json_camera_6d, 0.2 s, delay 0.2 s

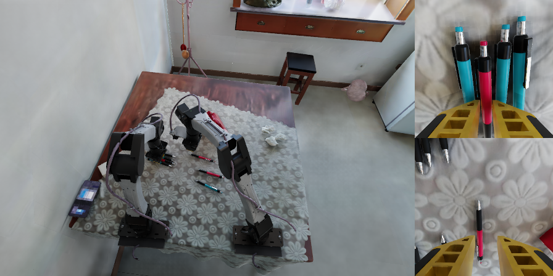R -71 35 1048, -7 51 86, 32 -80 50, 22. L -234 99 1079, -1 55 83, 36 -77 52, 11. Camera 968, 3 -57 -82
{"right": {"position": [-0.071, 0.035, 1.048], "rotation": [-0.944, -0.312, 0.103, 0.321, -0.804, 0.500], "gripper": 0.022}, "left": {"position": [-0.234, 0.099, 1.079], "rotation": [-0.932, -0.309, 0.191, 0.363, -0.774, 0.519], "gripper": 0.011}}

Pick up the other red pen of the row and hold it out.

{"right": {"position": [-0.071, 0.035, 1.048], "rotation": [-0.944, -0.312, 0.103, 0.320, -0.804, 0.500], "gripper": 0.022}, "left": {"position": [-0.234, 0.105, 1.083], "rotation": [-0.932, -0.307, 0.193, 0.362, -0.761, 0.539], "gripper": 0.010}}
